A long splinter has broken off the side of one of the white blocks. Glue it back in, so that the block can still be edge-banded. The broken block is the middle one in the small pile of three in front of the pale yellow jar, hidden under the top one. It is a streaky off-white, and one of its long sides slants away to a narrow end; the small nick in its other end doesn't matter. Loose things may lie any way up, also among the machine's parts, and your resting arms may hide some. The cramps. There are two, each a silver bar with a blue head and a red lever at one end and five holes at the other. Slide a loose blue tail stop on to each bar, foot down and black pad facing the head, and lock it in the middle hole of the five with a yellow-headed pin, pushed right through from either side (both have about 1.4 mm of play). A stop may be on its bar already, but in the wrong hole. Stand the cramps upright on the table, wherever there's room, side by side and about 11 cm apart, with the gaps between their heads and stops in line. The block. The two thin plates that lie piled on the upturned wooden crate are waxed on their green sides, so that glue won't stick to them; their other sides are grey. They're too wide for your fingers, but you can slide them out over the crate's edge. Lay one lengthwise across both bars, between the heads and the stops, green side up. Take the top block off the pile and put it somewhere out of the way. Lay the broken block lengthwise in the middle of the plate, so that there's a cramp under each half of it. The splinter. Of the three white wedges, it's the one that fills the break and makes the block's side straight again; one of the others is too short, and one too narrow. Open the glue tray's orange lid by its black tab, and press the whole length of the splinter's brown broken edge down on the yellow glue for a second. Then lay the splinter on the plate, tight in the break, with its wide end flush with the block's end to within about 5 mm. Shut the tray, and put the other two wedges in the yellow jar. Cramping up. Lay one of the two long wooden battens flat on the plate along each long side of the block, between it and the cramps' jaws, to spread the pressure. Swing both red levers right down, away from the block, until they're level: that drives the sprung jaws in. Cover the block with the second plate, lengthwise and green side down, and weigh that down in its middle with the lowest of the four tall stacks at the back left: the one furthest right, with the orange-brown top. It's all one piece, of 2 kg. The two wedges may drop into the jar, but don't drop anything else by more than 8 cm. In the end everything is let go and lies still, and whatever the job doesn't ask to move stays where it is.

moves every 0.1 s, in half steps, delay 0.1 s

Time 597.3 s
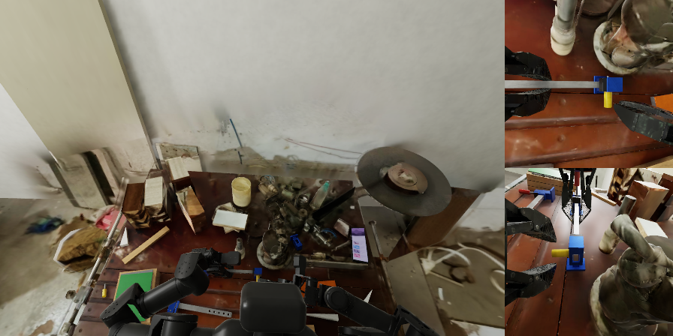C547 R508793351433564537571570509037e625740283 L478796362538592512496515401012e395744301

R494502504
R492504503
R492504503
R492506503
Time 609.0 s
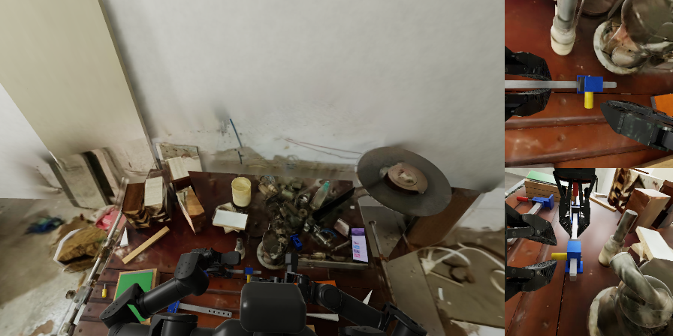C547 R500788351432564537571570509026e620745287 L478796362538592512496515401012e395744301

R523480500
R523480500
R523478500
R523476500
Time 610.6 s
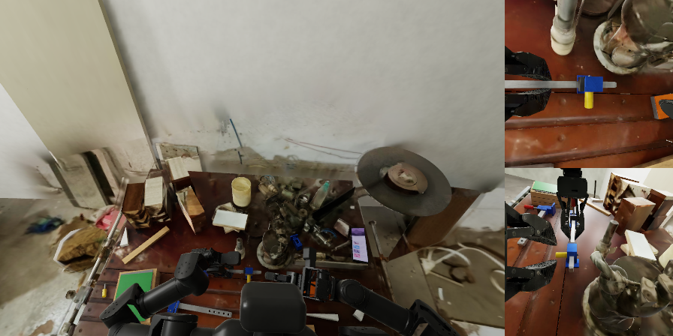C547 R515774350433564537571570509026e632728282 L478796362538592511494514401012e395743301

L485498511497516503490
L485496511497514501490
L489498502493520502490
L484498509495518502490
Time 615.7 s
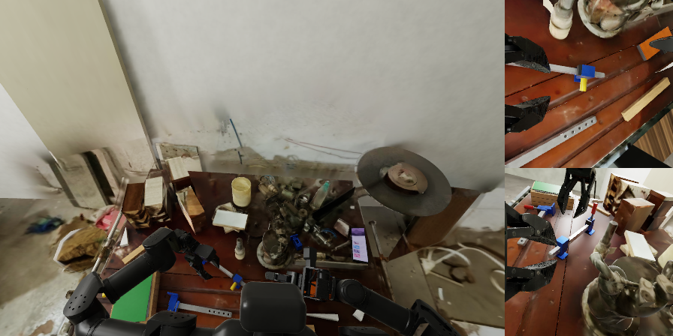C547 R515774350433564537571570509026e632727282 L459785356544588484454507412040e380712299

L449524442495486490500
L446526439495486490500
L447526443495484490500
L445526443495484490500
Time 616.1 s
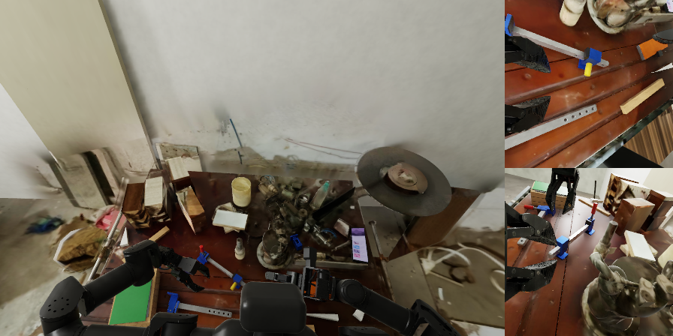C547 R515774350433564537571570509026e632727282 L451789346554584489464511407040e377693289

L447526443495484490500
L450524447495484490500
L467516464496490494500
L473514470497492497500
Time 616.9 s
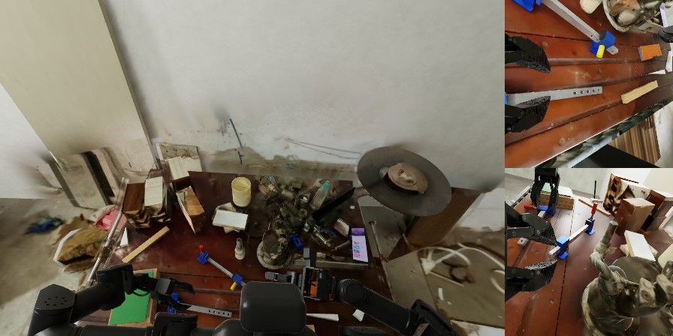C547 R515774350433564537571570509026e632727282 L438794332565576496479513403040e378681284

L486506486499496497500
L487506489
L488506491499496497500
L490504492
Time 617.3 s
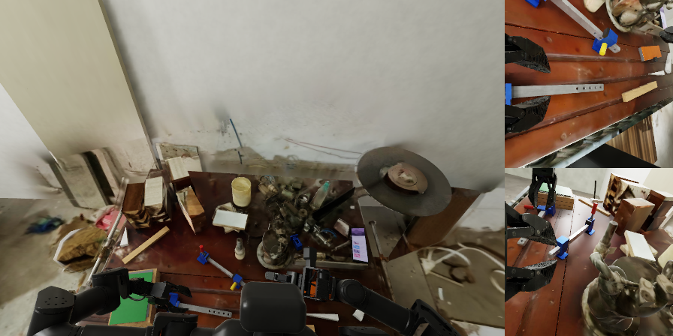C547 R515774350433564537571570509026e632727282 L436795329566575497482513403040e378681283

L489506489498496499500
L491504490
L492504493501498498500
L494502498
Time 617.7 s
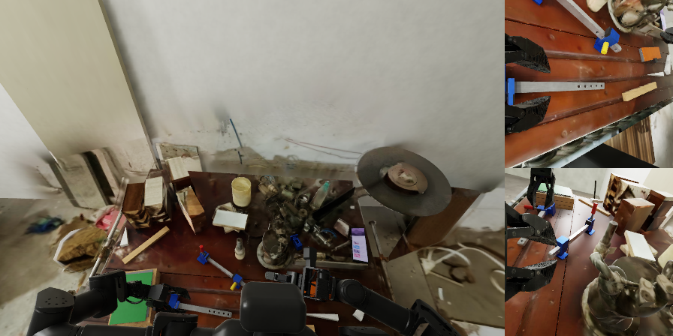C547 R515774350433564537571570509026e632727282 L435796328567574498484513402040e378681283

L496502499
hold
hold
L511524498
L524546498
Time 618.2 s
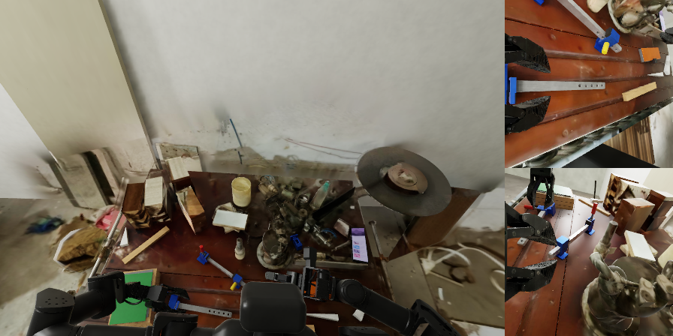C547 R515774350433564537571570509026e632727282 L434797328567574499484513402040e378682283

L527546497
L518534498
L511524500
L509518499
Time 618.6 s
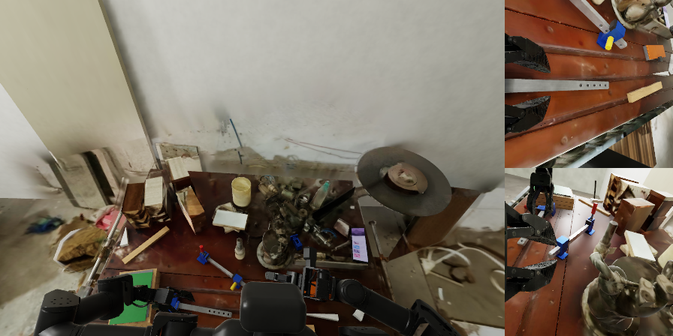C547 R515774350433564537571570509026e632727282 L438804328568574499484513402040e377688285

L504510500499498502460
L501506498499498502460
L501500496498500499468
L499500497498500499481
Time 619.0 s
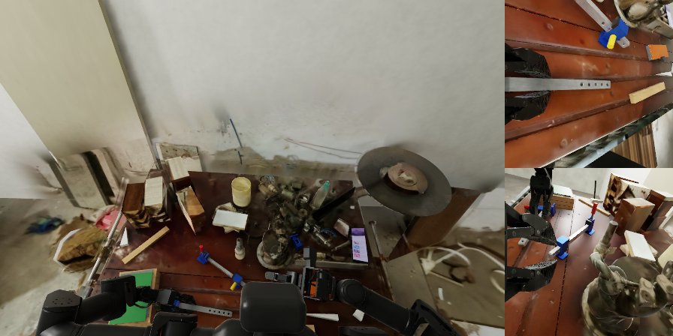C547 R515774350433564537571570509026e632727282 L439806328567574499485513402019e377690285

L498500499500500500480
L500500500500500500480
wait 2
L500486500
L500472500
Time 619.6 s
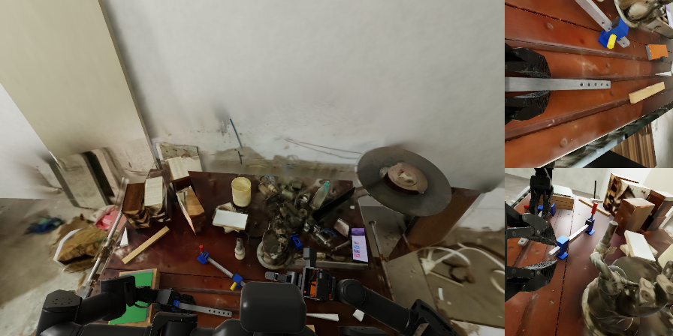C547 R515774350433564537571570509026e632727282 L439806327567574499485512402020e377688285

L499440502
L502416505
L502442507
L504478506
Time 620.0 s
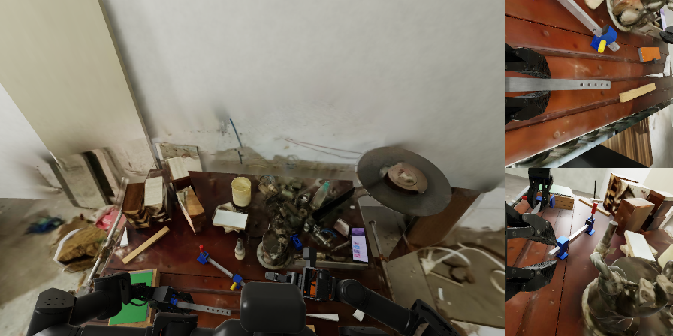C547 R515774350433564537571570509026e632727282 L439795327567574499485512402020e378681283

L505494504
L502496505
L502496505
L502496505
L502496505
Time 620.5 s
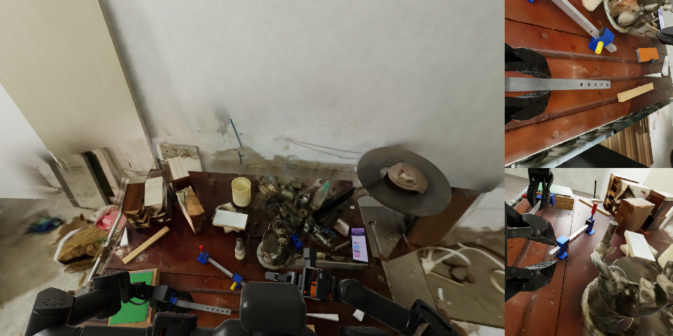C547 R515774350433564537571570509026e632727282 L439794327567574499485512402020e378679282

L501498503
hold
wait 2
R507504503500498496500e500496504
R527516508501492485500e503486514
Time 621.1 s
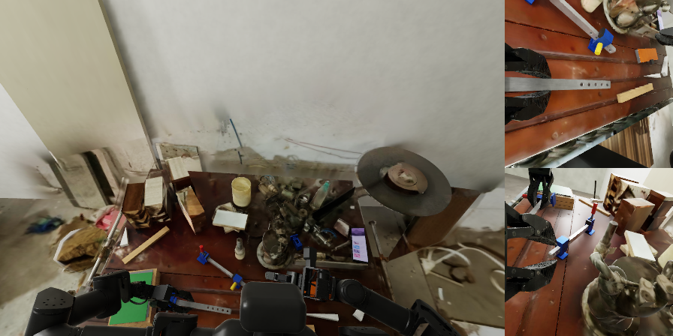C547 R515774350433564537571569509026e632727283 L439794327567574499485513402020e378679282

R556526521502488471500e505474526
R587528535505486459500e506462534
R610516548507484453500e507452537
R628500557509486452500e508444535
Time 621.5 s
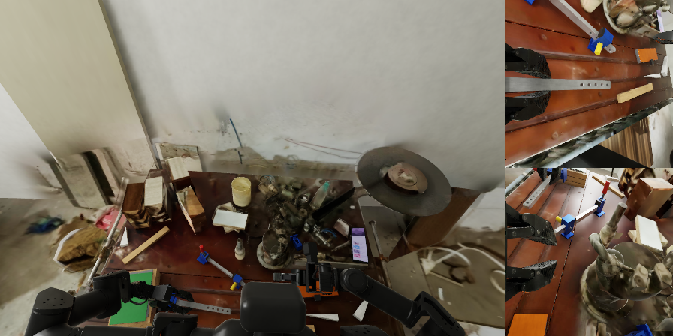C547 R527780352445578530583552518026e633722287 L439794327567574499485513402020e378679282

R635480562511488453500e508442529
R626468556509490459500e507448522
R601464549508494469500e505458515
R566472534507498481500e503472508
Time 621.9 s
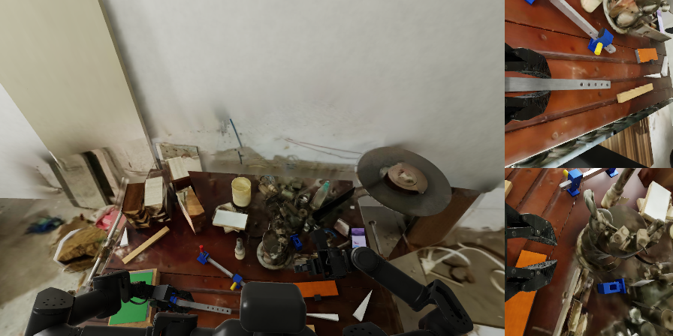C547 R552777361468590529593524529026e634713293 L439794327567574499485513402020e378679282

R530484518505500493500e502486501
R511496506
hold
hold
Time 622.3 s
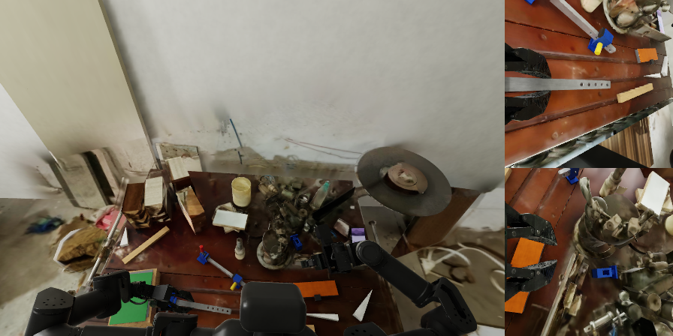C547 R557775364472591532594518530026e634710294 L439794327567574499485513402020e378679282

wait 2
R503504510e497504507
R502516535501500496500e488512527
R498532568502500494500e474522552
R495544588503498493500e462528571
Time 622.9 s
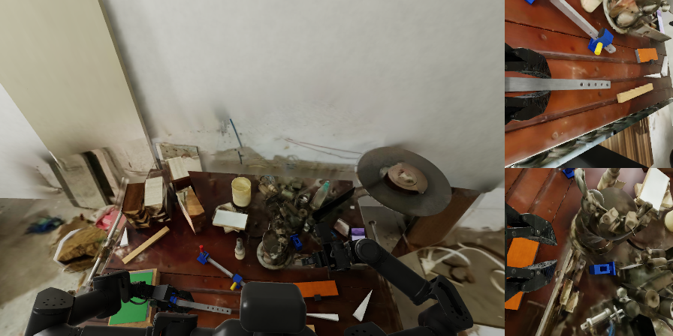C547 R559777369474591532594516530026e632711297 L439794327567574499485513402020e378679282

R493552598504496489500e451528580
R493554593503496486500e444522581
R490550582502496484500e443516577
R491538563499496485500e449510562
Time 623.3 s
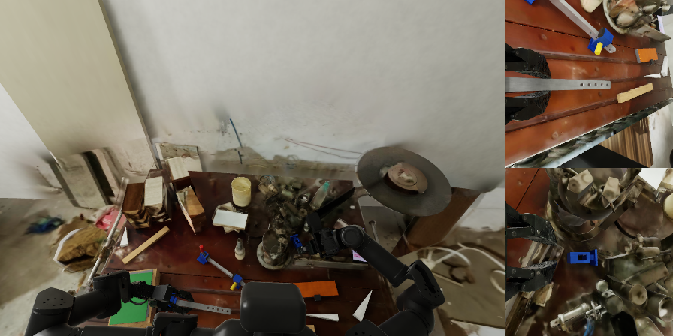C547 R560788387483592534595506532026e624716311 L439794327567574499485513402020e378679282

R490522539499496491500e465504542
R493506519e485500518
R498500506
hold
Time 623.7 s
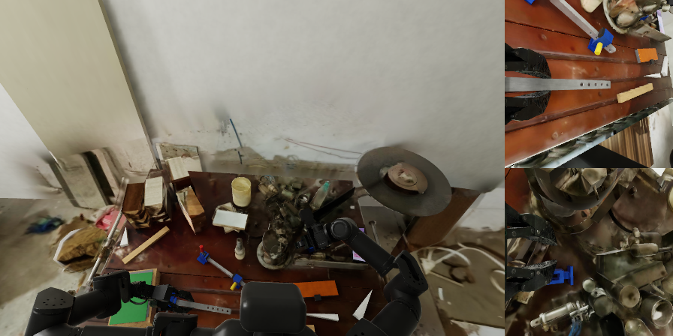C547 R559792394487593534594501533026e618717318 L439794327567574499485513402020e378679282

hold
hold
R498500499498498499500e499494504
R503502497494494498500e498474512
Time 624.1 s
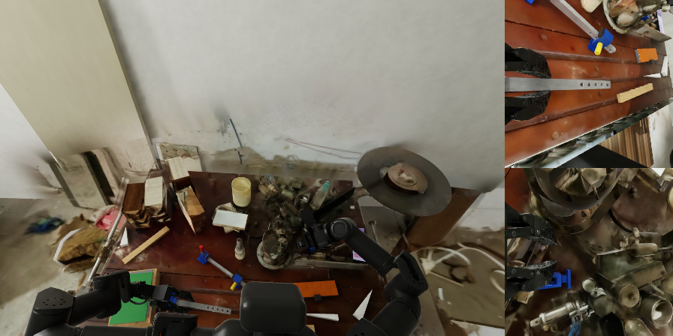C547 R559792394487593533594501534026e618716319 L439794327567574499485513402020e378679282

R511498498490492498500e495452519
R531492503489494496500e493434523
R548484509490498492500e494426521
R553480512492502493500e494432515
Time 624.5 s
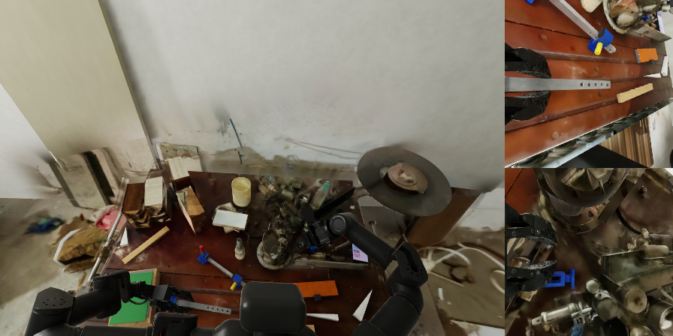C547 R562793393487596525593503538026e617708322 L439794327567574499485513402020e378679282

R541480511496502494500e496454509
R522488508e499478504
R504496501
hold
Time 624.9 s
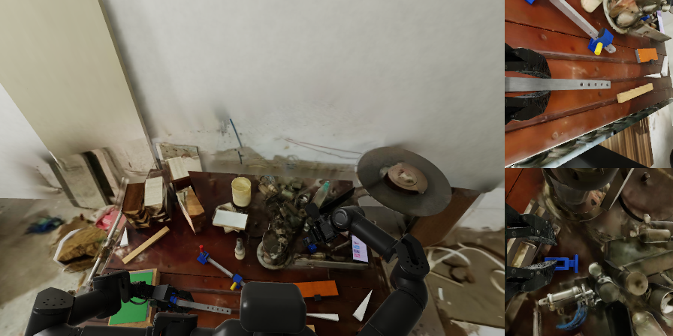C547 R568790394490597523593501537026e616700323 L439794327567574499485513402020e378679282

hold
hold
R506504496494500498500e490492509
R522512491483500494500e474476524
R541510492478502490500e459460536
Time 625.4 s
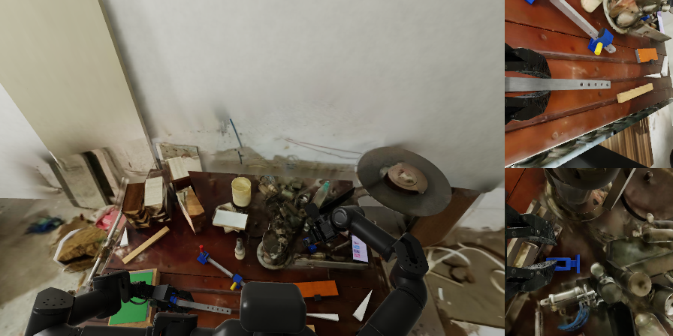C547 R569792393491598519593502537026e615698325 L439794327567574499485513402020e378679282

R542500501485502490500e463462529
R525494507494502493500e482478513
R509496505
hold
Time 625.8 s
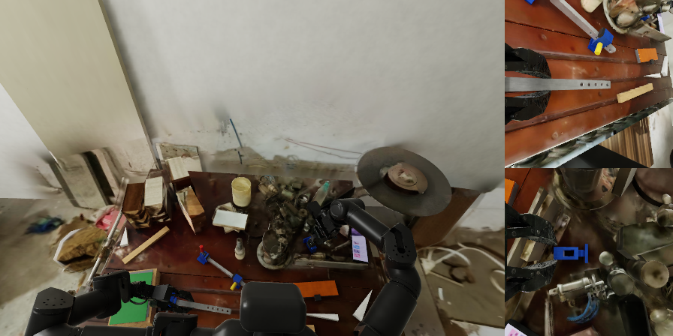C547 R575792393496599510593501536026e609693329 L439794327567574499485513402020e378679282

hold
hold
R502512501500500500521
R501524503500500500521
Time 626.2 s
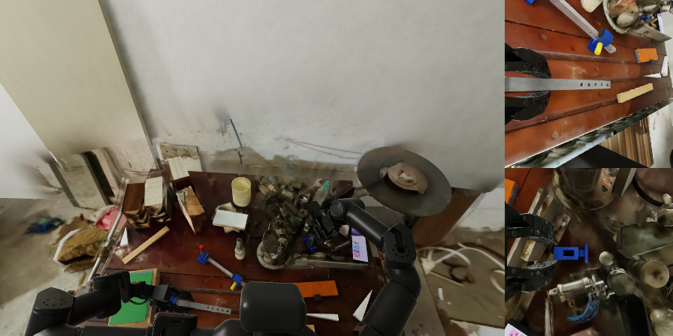C547 R575792393496599510593500536029e609694329 L439794327567574499485513402020e378679282

R498532499500500500517
R497534497500500500507
R497522497
R495522496
